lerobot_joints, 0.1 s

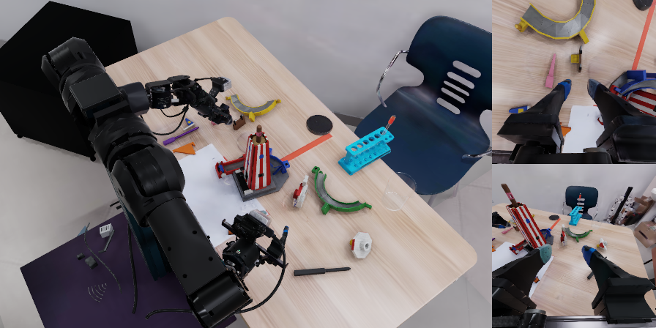R joints -2 83 -73 106 68 -19 54, 225 -228 201, 92 30 -26, 31 -95 1, 52. L joints -14 -21 14 66 -44 10 42, 360 186 53, 52 -15 -84, 18 -94 29, 27. Camera -98 -572 1094, 33 47 -82, 83 -56 1
{"right_j1.pos": -2.0, "right_j2.pos": 82.9, "right_j3.pos": -73.1, "right_j4.pos": 106.2, "right_j5.pos": 67.9, "right_j6.pos": -19.1, "right_j7.pos": 53.6, "right_grip.pos": 56, "left_j1.pos": -14.4, "left_j2.pos": -21.0, "left_j3.pos": 14.4, "left_j4.pos": 65.6, "left_j5.pos": -43.8, "left_j6.pos": 10.3, "left_j7.pos": 42.3, "left_grip.pos": 29}

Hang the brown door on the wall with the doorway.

{"right_j1.pos": -2.0, "right_j2.pos": 82.9, "right_j3.pos": -73.1, "right_j4.pos": 106.2, "right_j5.pos": 67.9, "right_j6.pos": -19.1, "right_j7.pos": 53.6, "right_grip.pos": 55, "left_j1.pos": -18.8, "left_j2.pos": -18.4, "left_j3.pos": 15.7, "left_j4.pos": 56.3, "left_j5.pos": -43.1, "left_j6.pos": 7.5, "left_j7.pos": 38.9, "left_grip.pos": 28}
